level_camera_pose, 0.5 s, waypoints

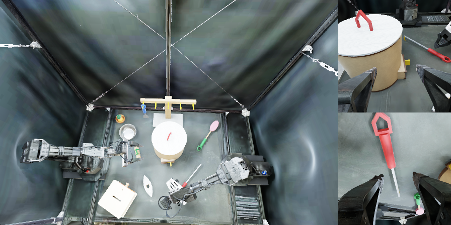R 86 1173 83, 20 94 28, -66 -8 75, 43. L -147 1041 256, 96 28 8, 7 3 -100, 61. Camera 1252, 1 90 44, 100 -1 0
R521793271520594528434492575043 L463760314596528508507503400061

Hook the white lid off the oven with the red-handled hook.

R521798266535585539426500567042
